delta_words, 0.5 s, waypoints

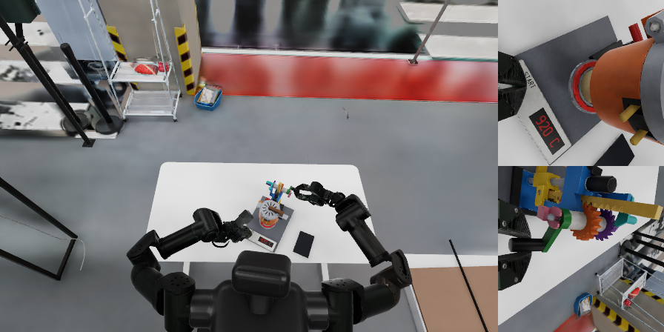R 264 1210 677, -59 60 54, 45 -31 84, 17. L 31 1331 504, 48 82 31, 55 0 -84, 0. Camera 1399, 2 83 56, 100 -2 0

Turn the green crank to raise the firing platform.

R left 9 down 18 near 20 tipnear 1 ccw 1 close 17 L right 0
